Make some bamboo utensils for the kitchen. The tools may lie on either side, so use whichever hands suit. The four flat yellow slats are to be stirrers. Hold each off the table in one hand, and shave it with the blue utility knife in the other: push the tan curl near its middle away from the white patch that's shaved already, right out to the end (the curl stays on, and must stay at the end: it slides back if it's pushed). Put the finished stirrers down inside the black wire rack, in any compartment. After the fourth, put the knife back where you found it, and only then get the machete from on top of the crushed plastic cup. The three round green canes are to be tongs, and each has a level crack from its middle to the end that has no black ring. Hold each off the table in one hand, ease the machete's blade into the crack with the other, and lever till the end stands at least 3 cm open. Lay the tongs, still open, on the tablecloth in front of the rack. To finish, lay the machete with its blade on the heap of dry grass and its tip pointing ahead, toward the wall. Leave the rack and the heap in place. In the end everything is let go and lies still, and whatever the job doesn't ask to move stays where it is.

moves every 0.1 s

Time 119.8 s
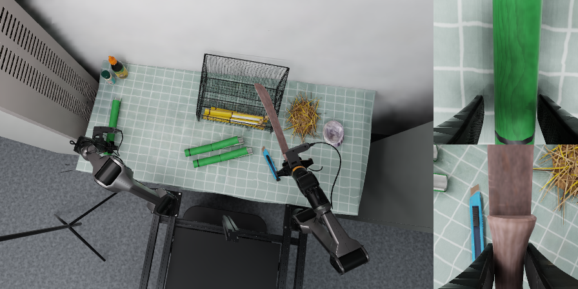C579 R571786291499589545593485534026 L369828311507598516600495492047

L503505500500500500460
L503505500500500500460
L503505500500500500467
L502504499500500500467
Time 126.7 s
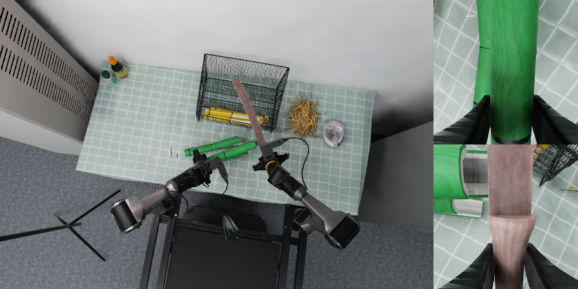C579 R549793297500589545593483533026 L484798289512594530539524411034

R499513502
R499510501
R499508500
R497508498
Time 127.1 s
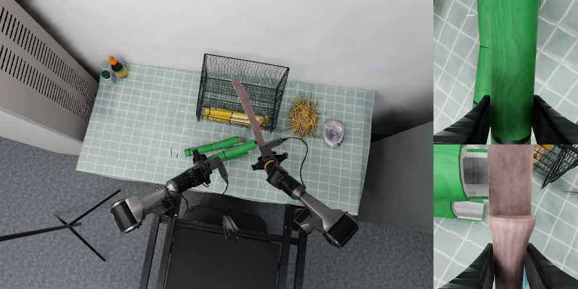C579 R549794298500589546593483533026 L484798289512595530539524411034

R495508497
R493508495
R492508495
R487506493
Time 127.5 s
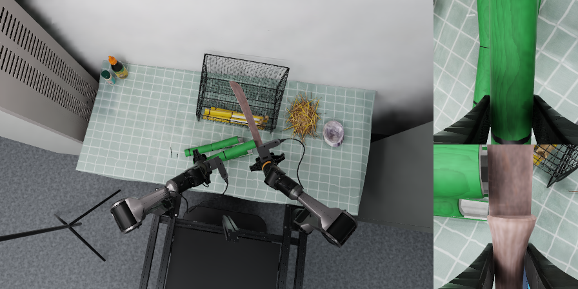C579 R546796297500589546593483533026 L484798289512595530539524411034

R483504492
R481501490
R481499490
R489492491500502497490
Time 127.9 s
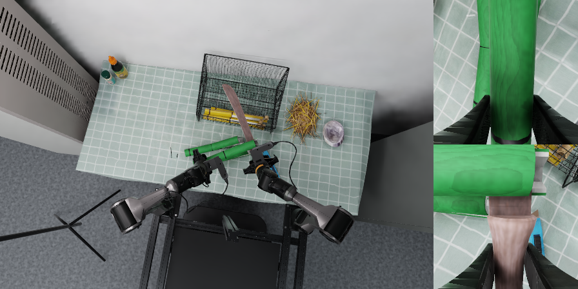C579 R539795294499589546593484534026 L484798289512594530539524411034

R495487492500502496490
R501481492501502495490
R503478493501502494490
R504480494501501495490
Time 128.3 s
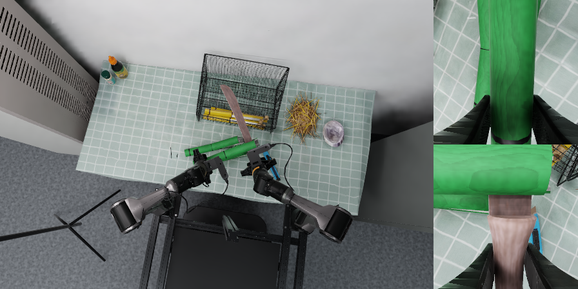C579 R538790291504589546592479532026 L485797289513594531539524411034

R504482495502501497490
R504488497 L499502500
R504492498 L498502500
R504495500 L498502500
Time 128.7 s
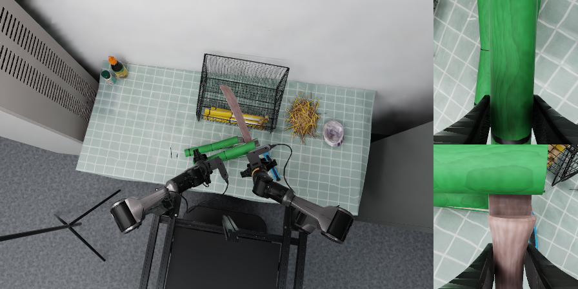C579 R538787290506588547592477532026 L485797289513594531539524411034

R504496500 L498502500
R503496500 L499502500
R503496500 L499501499
R503497501
R502498501
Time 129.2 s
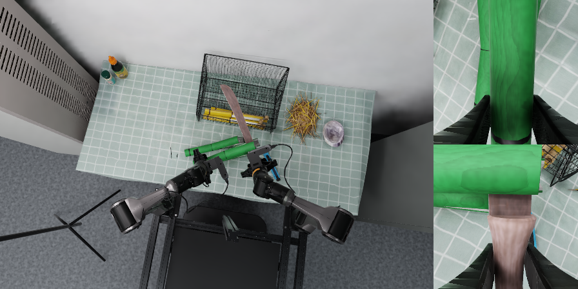C579 R538787290506588547592477531026 L485797289513594531538524411034

hold
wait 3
R505500502
R511500504
R522500509499499501490
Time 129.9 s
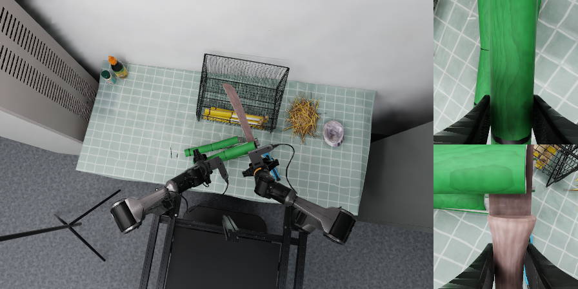C579 R540786291506588548592477530026 L485797289513594531539524411034

R531502512498498502490
R535504509498498502490
R536506504497497502490
R536506497497497502490 L503504496497502499490
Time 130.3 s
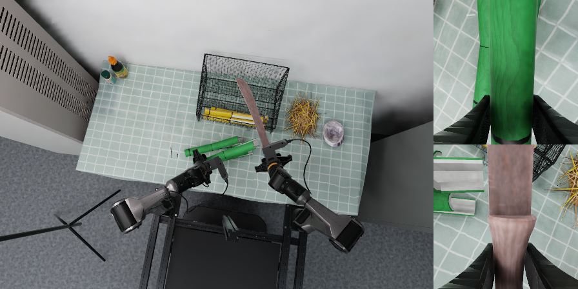C579 R553785295505588548593479530026 L484798289512595530539524411034

R536506493497497503490 L504508492493504498490
R535506489497497503490 L507516484487507498490
R534505488497497504490 L509521477482509498490
R532507492498500505490 L510526476481510497490
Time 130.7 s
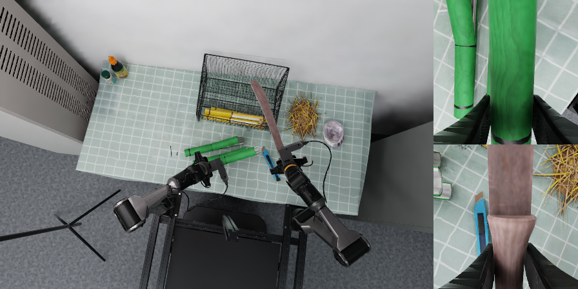C579 R566785293503589546593481531026 L485802284513597518534513407034

R530508496500504505490 L510528477482509497490
R526512502501510507490 L508533485488506497490
R524514508503516508490 L506536492494503497490
R524515512503519509490 L504539498498501497490
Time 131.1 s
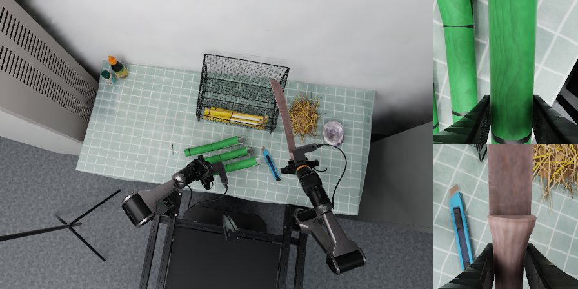C579 R579788292505589545597485519026 L487814277515599500527496404034

R524515514504521510490 L503541501
R524516515504523510490 L503537502
R524518515504523510490 L503532502
R520523515501520509490 L503522502
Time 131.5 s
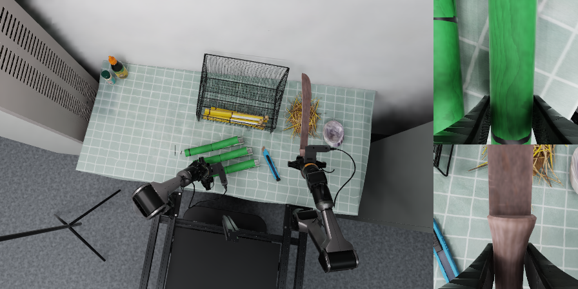C579 R589792295511588546599492493026 L487826277516599500526496404034

R517526515499517508490 L503515502
R509534514494510507490 L500509500
R503540513491506507490 L498506498
R499544513488503506490 L497504497
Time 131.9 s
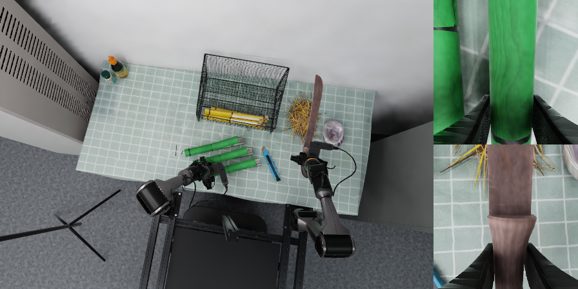C579 R593802298512592537598495481026 L489828278519598502526497403034

R498545513487501506490 L497503497
R498542514488500505490 L497503497499499501515
R498541514489500505490 L496503497499499501515
R497536512493501505490 L497495497499499500513
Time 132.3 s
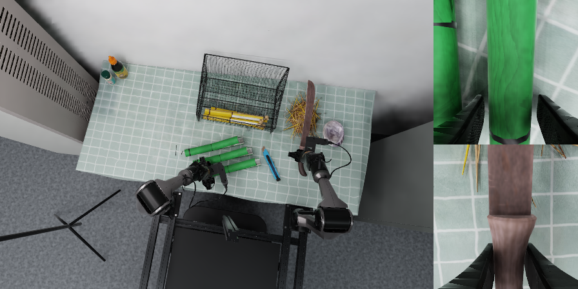C579 R593815301509597523598495482026 L488828278518598501526496404047

R497531509495501504490 L498486499
R497522506498501503490 L500471499501500497500
R497515504500501503490 L501459500501500495500
R497511503 L502458502502501495500
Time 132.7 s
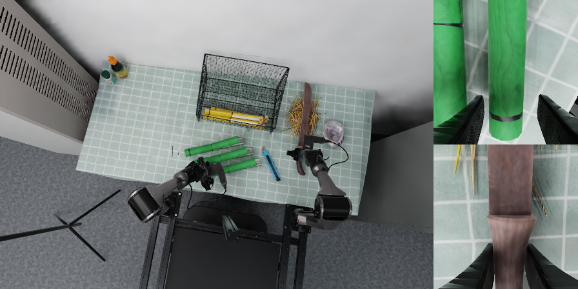C579 R593821303508598520598496483026 L488821277521598501527496404047

R498508502 L502456503502501495500
R498507500 L501454502502501495500
R498507499499502502490 L501456502502500496500
R497507499499502502490 L500463502502500497500
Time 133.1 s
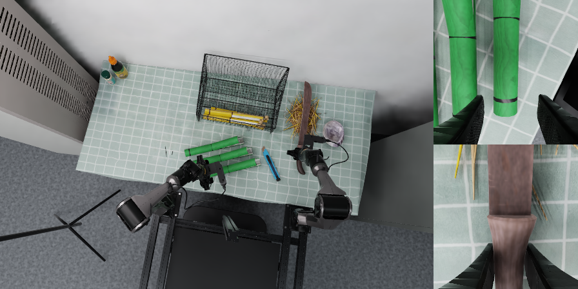C579 R593821303508598520598496483026 L488808277526597502526495404047

R497507499499502502490 L500469502
R497505499500502502525 L500478503
R498503499500501501525 L500486503
R499502498500501501521 L500491503
